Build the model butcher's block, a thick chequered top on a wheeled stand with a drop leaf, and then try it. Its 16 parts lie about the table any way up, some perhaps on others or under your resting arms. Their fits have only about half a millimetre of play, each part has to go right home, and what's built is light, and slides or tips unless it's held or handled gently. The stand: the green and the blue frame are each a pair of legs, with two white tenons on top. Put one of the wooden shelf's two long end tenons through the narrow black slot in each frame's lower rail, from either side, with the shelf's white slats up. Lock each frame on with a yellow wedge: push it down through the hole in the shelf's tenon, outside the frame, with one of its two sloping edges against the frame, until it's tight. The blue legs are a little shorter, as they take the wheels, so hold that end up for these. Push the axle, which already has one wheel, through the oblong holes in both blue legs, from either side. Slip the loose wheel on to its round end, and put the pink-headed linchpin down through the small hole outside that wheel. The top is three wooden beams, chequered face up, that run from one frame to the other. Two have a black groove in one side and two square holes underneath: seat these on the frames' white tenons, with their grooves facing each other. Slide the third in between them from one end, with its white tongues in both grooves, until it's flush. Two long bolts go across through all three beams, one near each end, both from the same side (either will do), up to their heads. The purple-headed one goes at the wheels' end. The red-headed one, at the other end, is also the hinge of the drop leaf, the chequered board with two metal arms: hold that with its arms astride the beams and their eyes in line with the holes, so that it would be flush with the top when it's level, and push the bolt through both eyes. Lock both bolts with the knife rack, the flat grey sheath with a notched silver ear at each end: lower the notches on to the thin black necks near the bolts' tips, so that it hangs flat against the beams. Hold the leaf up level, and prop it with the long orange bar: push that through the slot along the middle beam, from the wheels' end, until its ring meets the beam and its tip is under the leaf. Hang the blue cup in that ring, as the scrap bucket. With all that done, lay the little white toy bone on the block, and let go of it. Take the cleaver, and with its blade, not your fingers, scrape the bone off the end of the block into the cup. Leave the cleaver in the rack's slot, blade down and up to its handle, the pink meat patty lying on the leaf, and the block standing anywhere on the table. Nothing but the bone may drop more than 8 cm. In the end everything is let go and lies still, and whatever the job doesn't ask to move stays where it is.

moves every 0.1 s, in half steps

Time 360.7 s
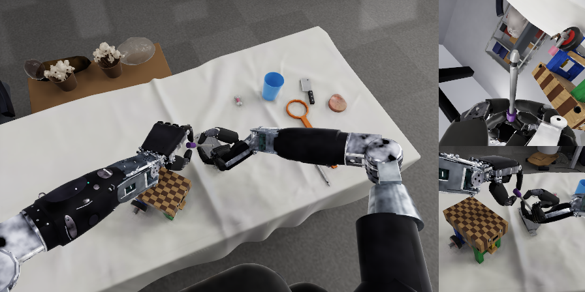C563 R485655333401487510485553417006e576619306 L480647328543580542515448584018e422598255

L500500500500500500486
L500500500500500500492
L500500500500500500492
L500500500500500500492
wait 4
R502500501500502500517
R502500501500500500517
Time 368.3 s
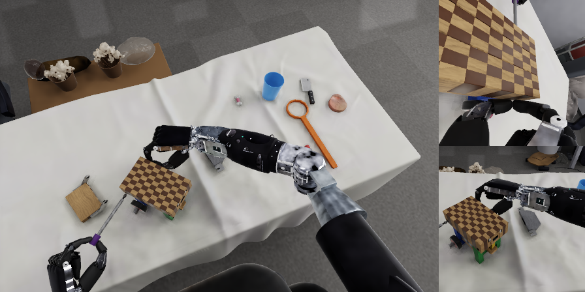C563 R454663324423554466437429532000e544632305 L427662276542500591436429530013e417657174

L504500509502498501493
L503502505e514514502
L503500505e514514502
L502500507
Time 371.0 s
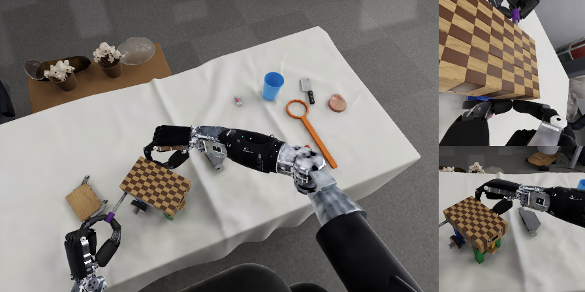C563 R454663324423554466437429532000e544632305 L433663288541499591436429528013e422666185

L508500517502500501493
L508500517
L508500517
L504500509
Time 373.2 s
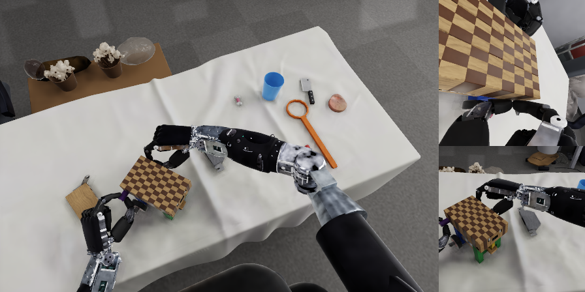C563 R454663324423554466437429532000e544631305 L439663302541499591436428528013e424670199

L502500501500500500516
L502500501500500500510
hold
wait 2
L496500491
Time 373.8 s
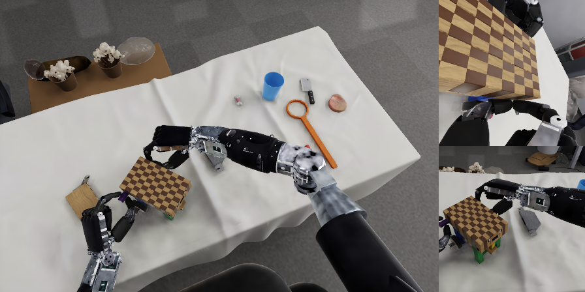C563 R454663324423554466437429532000e544632305 L440663301541498591436428528016e424670198

L492500483
L483502464
L475500448
L482502466
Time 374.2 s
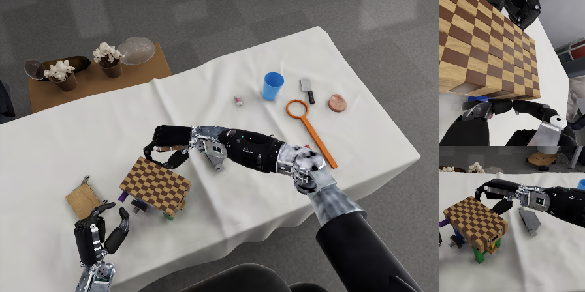C563 R454663324423554466437429532000e544632305 L437663295541498591436428528016e423669192

L492502490
hold
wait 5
R513478514500502500500
R524456527499504498500
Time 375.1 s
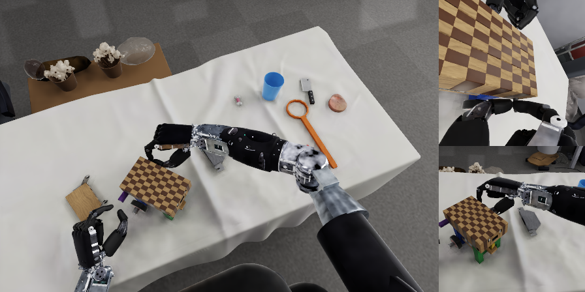C563 R456660325423554466437430532000e547630306 L436663294541499591436428528016e423668191

R538422520495516497514
R548398505489526495506
R557390496487530493500
R556390492488532491500
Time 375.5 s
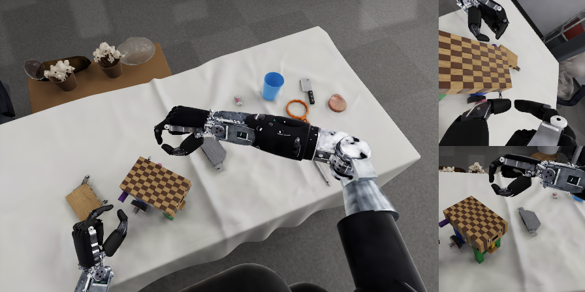C563 R465640326420556477441437551004e563620308 L436663294541499591436428528016e423668191

R566396495486536490506
R579404500484540490506e591432483
R594426511482542489500e595436471
R604442521485544488500
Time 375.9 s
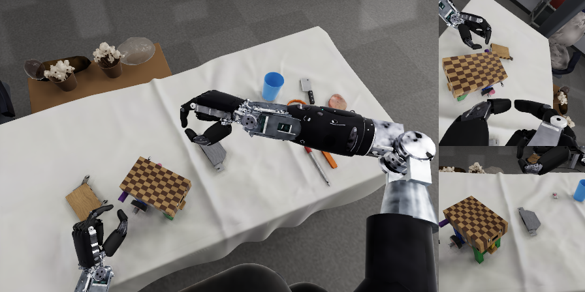C563 R482622327421561493456450575004e582608304 L436663294541499591436428528016e423668191

R612464530483548487506
R615478535480550489506
R618492540479550486506
R617498541479552486506
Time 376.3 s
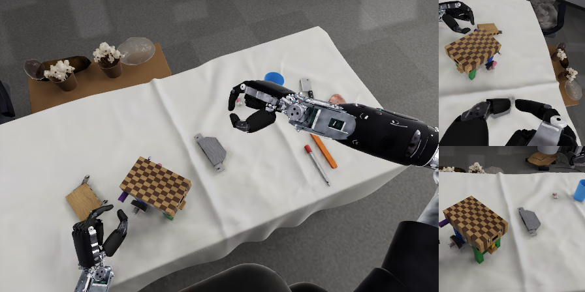C563 R506618334428568511483467593006e598600293 L436663294541499591436428528016e423668191

R615508543479554486507
R615514543477554486506
R612520544477552486507
R612524546477552486506
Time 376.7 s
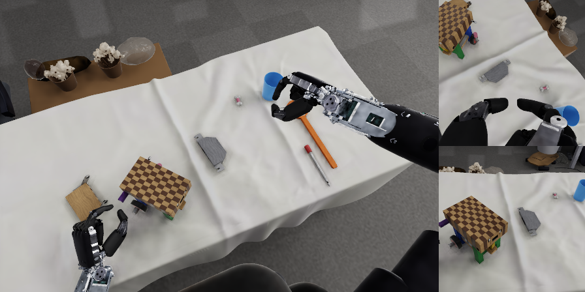C563 R530621343443578524519484597012e606595283 L436663294541499591436428528016e423668191

R609534548477554486507
R605542549479554484506
R597558548477550486507e498492499
R591568549477550486506e491500512
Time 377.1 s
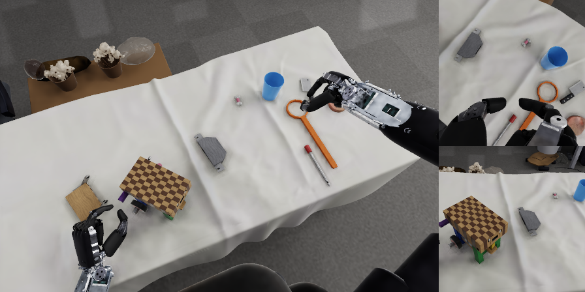C563 R551632353462588528554496584017e607593281 L436663294541499591436428528016e423668191

R574574551481548487507
R556590546480544489506
R543608540480540489507
R528606543483538487506
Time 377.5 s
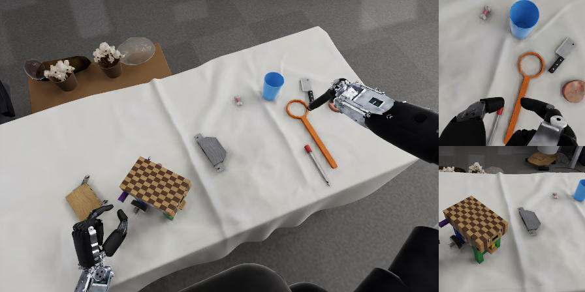C563 R563651363479594525578501562021e602598289 L436663294541499591436428528016e423668191

R523612537482536489506
R519608536484532490505
R518594527486528492506
R511576521487522493505e447530538
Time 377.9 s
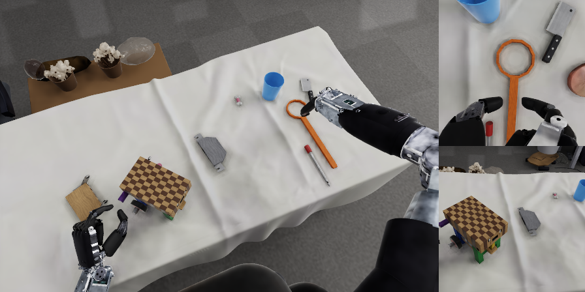C563 R567672370490598518591501542025e592608298 L436663294541499591436428528016e423668191

R507556512493512496500e458514526
R499536510
R501520504
R500508500
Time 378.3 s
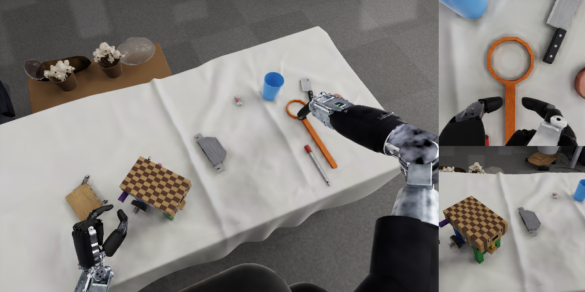C563 R567678371492598517592501539025e587610302 L436663294541499591436428528016e423668191

hold
hold
R502514501
R499524502
R500526500
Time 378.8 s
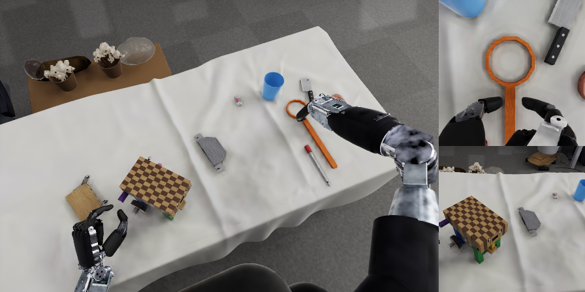C563 R567681372492598517592501539025e586612302 L436663294541499591436428528016e423668191

R500522500
R500514500e481492509
R500512500e479486511
R499504504
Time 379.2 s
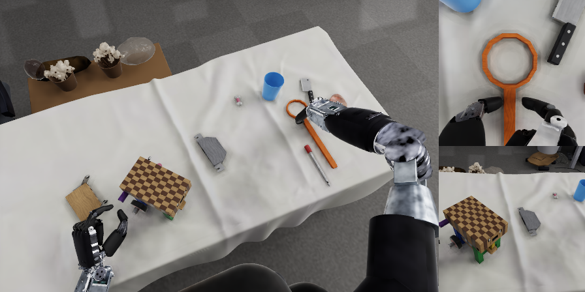C563 R567684372492598517592501539025e583611304 L436663294541499591436428528016e423668191

R499508502
R499510502
R500508500501500498496
R500506500
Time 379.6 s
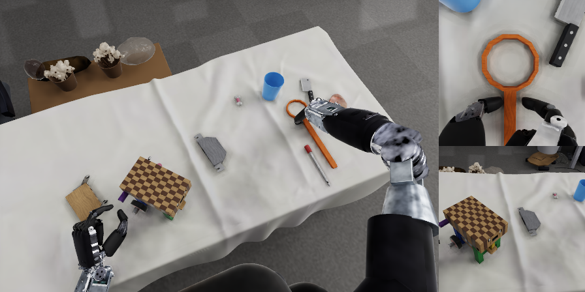C563 R567686372492598517592500539025e582612304 L436663294541499591436428528016e423668191

R500506500500500500492e486492507
R500506500500500500493e483490508
R498500501499500498480
R498500499498500499483
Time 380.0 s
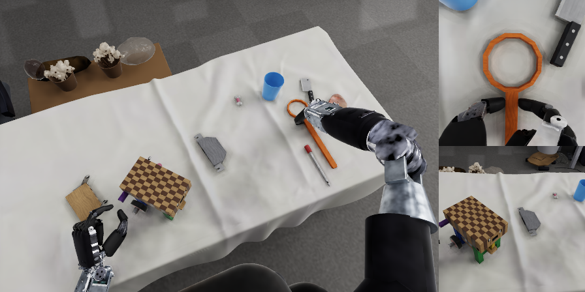C563 R567686372493598517592500539015e580611305 L436663294541499591436428528017e423668191

R500500500500500500490
R500500500500500500490
R500500500500500500490
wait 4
R501486498
R501470498
R503452495
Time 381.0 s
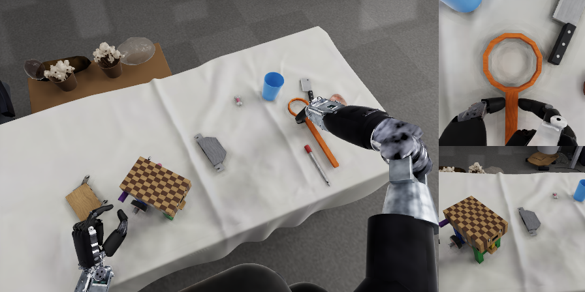C563 R567683371493598516592500539015e581608304 L436663294541499591436428528017e423668191

R505442489
R502462494e508462494
R500486500e496482501
hold
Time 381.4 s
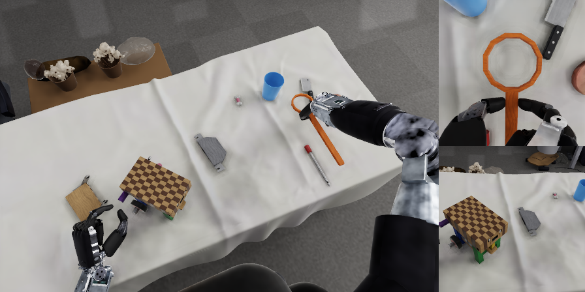C563 R568677370493598517592500539015e584602303 L436663294541499591436428528017e422668191

hold
hold
R508474494504488493490 L507462506494516500500
R518450488507476487490 L515422512489530501500
R525438490510472484490 L516398519488540507506
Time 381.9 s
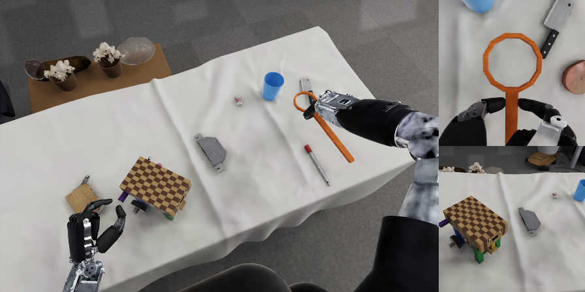C563 R570670368497598520586492550015e587597300 L438653295555505583442431543017e417664195

R526440488513470483490 L519398522483548508506
R522440487513466481490e523448469 L532404535483552508506
R520438487514462479490e523450467 L545414547481556507505
R505436483516458479490 L558440561481558507505
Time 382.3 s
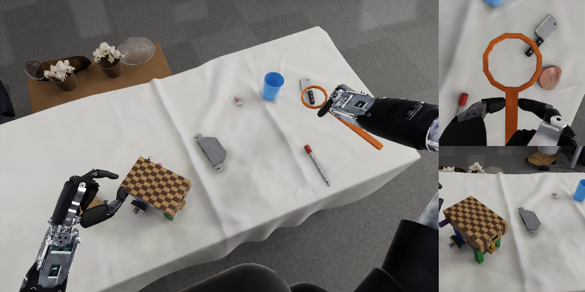C563 R574659366505596528570476568015e592588295 L445637301580517557464437569020e408656208

R494442476516458479490 L568460570481560507505
R475452471516456477490 L576478572480560507505
R463460467517452475490 L578488574480558505505
R453470467519448474490 L579496575480554505505
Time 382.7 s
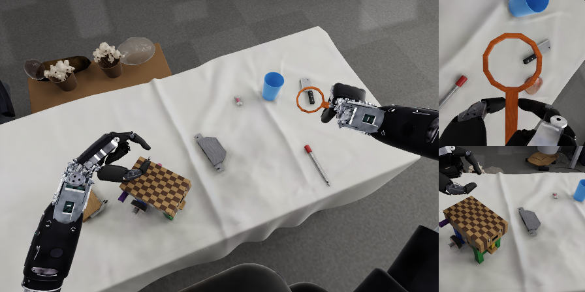C563 R570649360510590542537457583015e598583287 L459633316595527513502449586022e413648236

R450478468519448474490 L580498573482552506505
R446484469519448474490 L566504557484544504505
R446486471521446475490e511504489 L555512543486538505500
R444490471522444473490e510506492 L539520523491522502500
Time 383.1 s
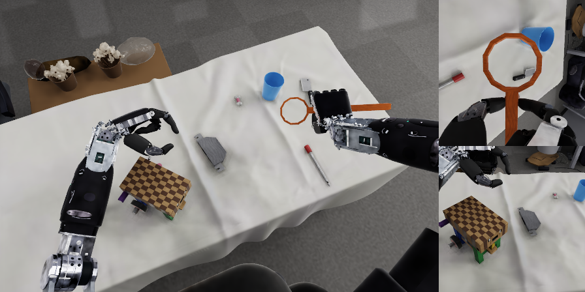C563 R558645354506580560491441580015e600582284 L472636327593530477534461586025e430636258

R446498469522446471490 L533516507498506499500
R444498471524444471490 L512514501e497488503
R441496472524442471490 L504508499e491482502
R441498474527444470490
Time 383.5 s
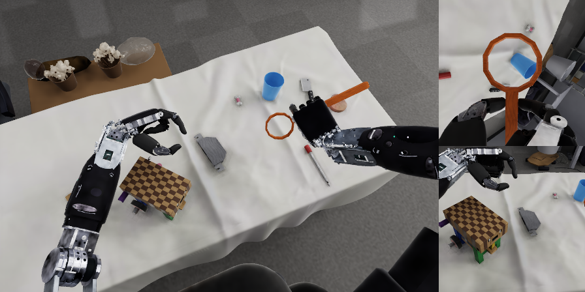C563 R545645347493565575443435551015e598580285 L476638328592529474536462585025e432634260

R441498474530444471490e491504512
R441500474531444469490e492508514
R446504475530448471490
R440502476532448471490 Le495484503
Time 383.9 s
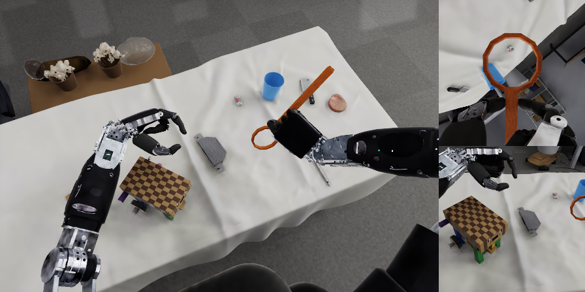C563 R533644342473550582416445505015e594580288 L476638328592529474536461585025e432633260

R440502476534448474490 Le495482503
R438502477536450474490e469500523
R440504478538452475490e469504525
R441506480537456479490
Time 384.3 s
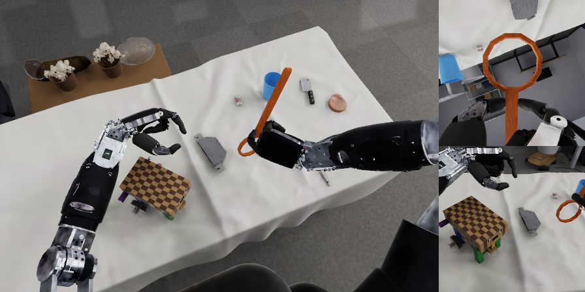C563 R520645337450534580414467460015e586579293 L476638328592530474536461585025e431632260

R441506482539456479490
R438506484538456481490
R438508486538460481490e450506524 Le495484503
R437510487540462484490e453514523 Le495482503
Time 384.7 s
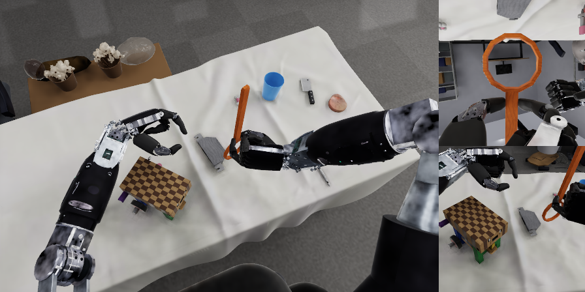C563 R509646334432522570427492432015e575578298 L476638328592528474536461585025e431631260

R439514490538464489490
R437516489536466491490
R437518489534468490490
R437516489533472492490e458524518
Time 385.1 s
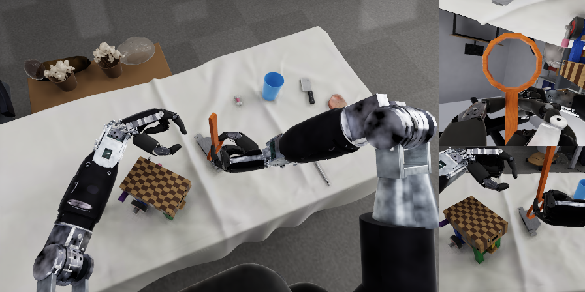C563 R496649331417510556447518417015e560579302 L476638328592530474536462585025e431630260

R436514491531474494490e471532517
R440516492526476496490
R437516489524478496490
R462510494513488497490e483520508 Le499486502
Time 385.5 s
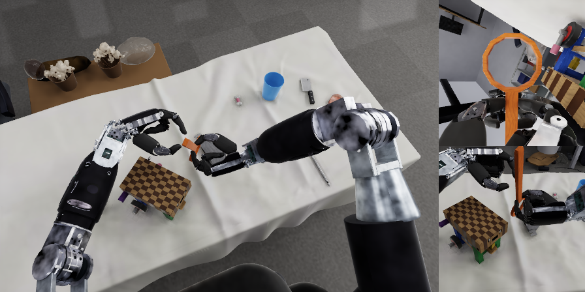C563 R482652329409504540464539415015e552585305 L476638328592529474536462585025e431629260

R488502497e507512506 Le499486502
hold
hold
hold
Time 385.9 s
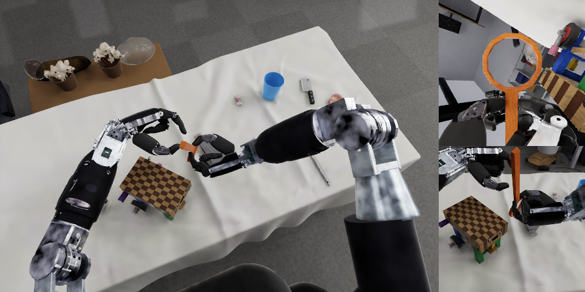C563 R481653329408504540465539415015e552586305 L476638328592530474536461585025e430628260

hold
hold
hold
hold
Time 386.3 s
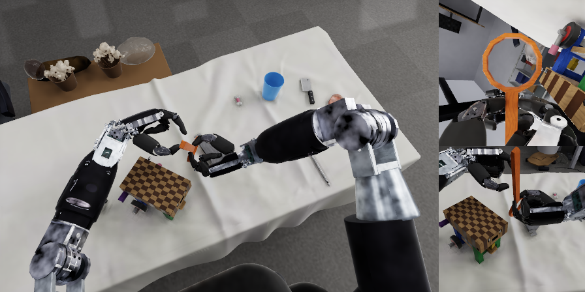C563 R481652329408503540465539415015e552586305 L476638328592530474536462585025e430628260

hold
hold
L504504499
L509510498
L510514494498502499500
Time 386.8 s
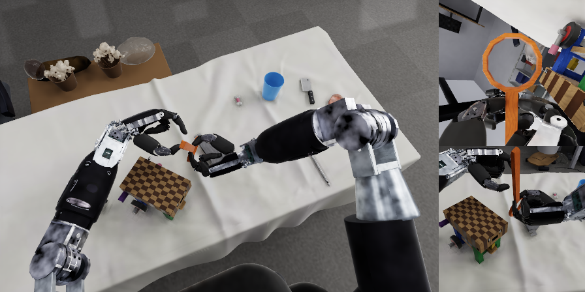C563 R481652329408503540465539415015e552586305 L476639328592529475536462585025e430628260

L512516493
L512514495
L509510496
L507508496
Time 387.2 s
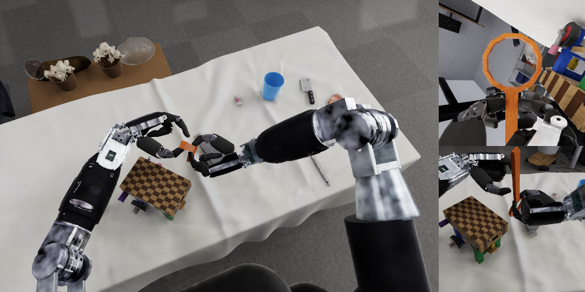C563 R481652329408503540465539415015e552586305 L477641328592529474536462585025e430629260

L509510496
L509510496
L509510496e501494502
L507510496e501494502
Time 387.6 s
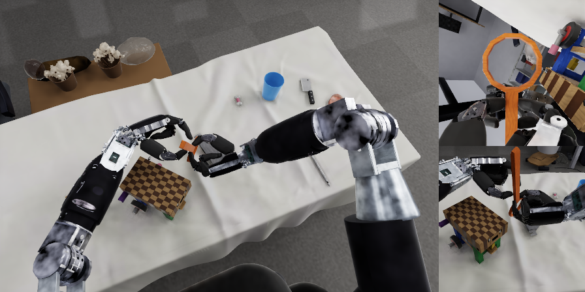C563 R481652329408503540465539415015e552586305 L479643327592528474536462585025e430629260

L505508497
L505506497
L507506496
L507508496
